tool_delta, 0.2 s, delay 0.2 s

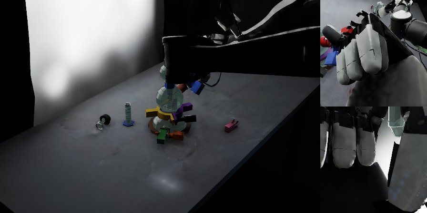R 72 701 1461, -86 50 10, -11 2 -99, 15, tips 44 94 67, 45 52 72, 27 74 5, 40 74 -9, 51 73 -27. L 104 489 1108, -81 58 -6, 21 40 89, 30, tips 36 -101 69, 35 -45 71, 12 -75 5, 24 -76 -10, 38 -77 -26. Camera 737, 0 51 86, 100 0 0

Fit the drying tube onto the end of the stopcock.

R481520480493508504485r500500500 L496496498500513503505t500500500i500500500l500500500
